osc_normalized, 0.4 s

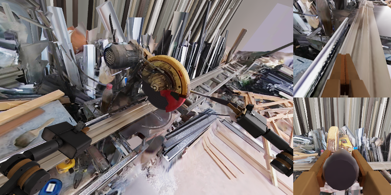R 578 -677 410, 92 38 9, 38 -92 0, 25. L 739 -97 129, 60 -68 -42, -76 -65 -1, 0. Base. Head -30 42. Camera 338 -16 677, 64 -51 -58, -38 -86 33

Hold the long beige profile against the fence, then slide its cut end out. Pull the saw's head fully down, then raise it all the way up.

[0.295, 0.125, 0.657, -0.102, 0.301, -0.003, 1.00, 0.002, -0.002, 0.012, -0.018, -0.029, 0.001, 1.00, 0.000, 0.000, 0.000, 0.000, 0.000]
